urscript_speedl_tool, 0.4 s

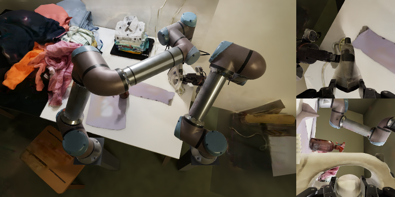R 195 947 657, -95 -31 -5, 31 -94 -14, 46. L 179 826 688, 0 100 0, -98 0 -18, 44. Camera 1053, -2 88 47, 100 2 0

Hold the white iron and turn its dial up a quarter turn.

speedl(in_tool([0.000, 0.010, 0.001, 0.61, 0.00, -0.12]), a=5) # right
rq_move(130) # right
speedl(in_tool([0.001, -0.001, 0.000, 0.00, 0.00, 0.00]), a=5) # left
rq_move(242) # left
